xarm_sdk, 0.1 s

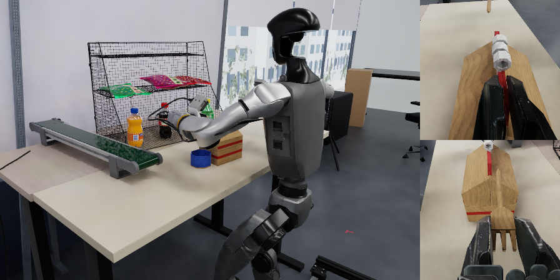R 237 -166 154, 17 89 -42, 98 -19 0, 19. L 263 36 138, -16 -95 -25, -99 16 -1, 6. Camera -401 902 443, 59 -75 -32, -78 -62 1
right.set_servo_cartesian([237.4, -165.5, 154.0, -179.5, -64.9, 78.4])
right.set_gripper_position(199)
left.set_servo_cartesian([262.8, 35.9, 138.4, -178.5, -75.3, -100.9])
left.set_gripper_position(64)

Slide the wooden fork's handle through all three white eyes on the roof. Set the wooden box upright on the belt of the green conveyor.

right.set_servo_cartesian([238.8, -138.0, 156.7, -179.3, -65.8, 80.2])
right.set_gripper_position(6)
left.set_servo_cartesian([265.4, 35.7, 138.4, -177.8, -75.2, -101.5])
left.set_gripper_position(48)
